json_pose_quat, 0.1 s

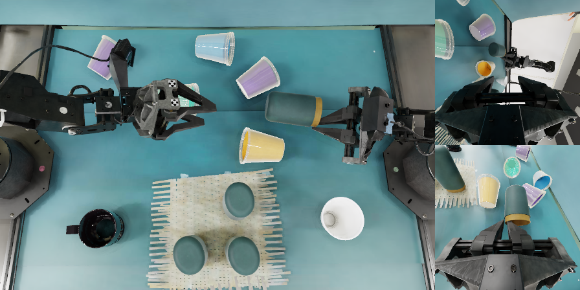R 92 -214 59, 21 81 -55, 97 -12 19, 6. L 75 29 179, 16 -93 -33, 2 -33 94, 63. Camera -129 4 677, 28 0 -96, 0 -100 0
{"right": {"position": [0.092, -0.214, 0.059], "rotation": [0.244, -0.631, -0.615, -0.406], "gripper": 0.006}, "left": {"position": [0.075, 0.029, 0.179], "rotation": [0.574, 0.814, 0.056, 0.061], "gripper": 0.063}}

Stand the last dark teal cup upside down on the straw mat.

{"right": {"position": [0.093, -0.205, 0.079], "rotation": [0.289, -0.596, -0.620, -0.421], "gripper": 0.001}, "left": {"position": [0.062, -0.035, 0.170], "rotation": [0.575, 0.816, 0.041, 0.045], "gripper": 0.064}}
